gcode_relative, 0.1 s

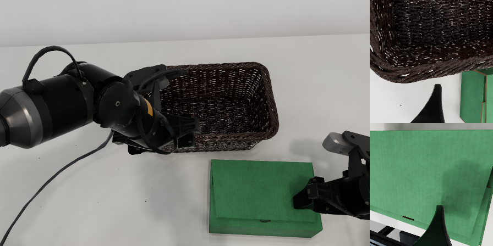R 155 -192 76, 10 42 -90, -3 -90 -43, 64. L 255 53 131, 17 -32 -93, -5 -95 32, 63. Camera 6 11 625, 50 4 -86, -1 -100 -5

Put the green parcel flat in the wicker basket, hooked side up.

T1 G91 G1 X0.0 Y0.0 Z0.0 A0.0 B0.0 C0.0 S63.9
T2 G91 G1 X-4.4 Y-4.0 Z-2.0 A-0.5 B0.3 C-0.4 S62.9
